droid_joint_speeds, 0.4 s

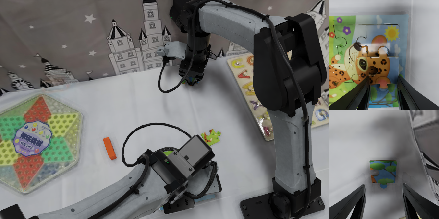R joints 14 128 102 -65 0 -44, 411 -126 34, -1 -1 -100, 85 -52 0, 55. L joints -63 81 39 -39 6 29, 95 7 24, -1 -19 -98, -100 5 0, 40. Camera 7 67 684, 43 -11 -90, -25 -97 0

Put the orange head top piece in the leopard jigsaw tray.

[0.00, 0.00, 0.00, 0.00, 0.00, 0.00, 0.43, 0.00, 0.05, 0.05, -0.01, 0.00, 0.00, 0.72]
